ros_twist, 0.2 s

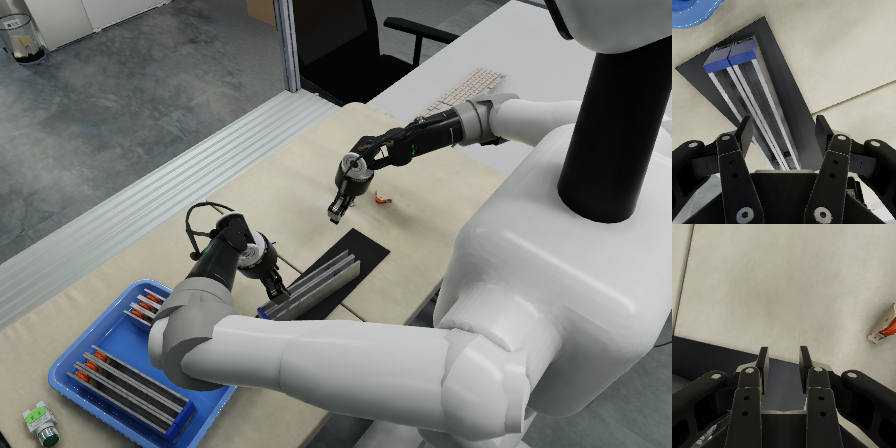R 460 -143 72, 25 8 -97, 22 -98 -3, 29. L 423 88 86, -2 -32 -95, 90 -42 13, 63. Camera -22 428 881, 43 -50 -75, -76 -65 0

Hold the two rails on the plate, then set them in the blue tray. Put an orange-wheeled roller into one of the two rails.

right_twist: {linear: {x: 0.047, y: -0.114, z: -0.011}, angular: {x: -0.01, y: 0.07, z: -0.71}}
right_gripper: {position: 0.028}
left_twist: {linear: {x: -0.075, y: -0.120, z: -0.016}, angular: {x: -0.38, y: 0.39, z: 0.49}}
left_gripper: {position: 0.063}
